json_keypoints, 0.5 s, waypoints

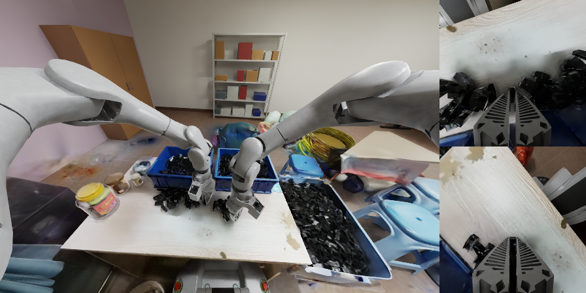R 330 -64 20, 0 0 -100, -73 68 0, 15. L 416 92 20, 0 0 -100, 34 94 0, 13. Base. Camera 51 24 643, 81 -1 -59, 0 -100 1
{"right": {"points": [330.7, -63.2, 140.3, 343.3, -75.7, 20.3, 317.4, -51.6, 20.3]}, "left": {"points": [415.4, 92.5, 140.0, 421.2, 107.6, 19.9, 410.0, 76.8, 20.0]}, "base": [0.0, 0.0, 0.000]}

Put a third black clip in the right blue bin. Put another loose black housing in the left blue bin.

{"right": {"points": [376.6, -108.5, 225.8, 382.5, -116.4, 105.8, 367.8, -102.8, 105.8]}, "left": {"points": [413.8, 149.4, 225.8, 416.3, 158.7, 105.8, 409.5, 139.9, 105.8]}, "base": [-0.3, 0.0, 0.000]}
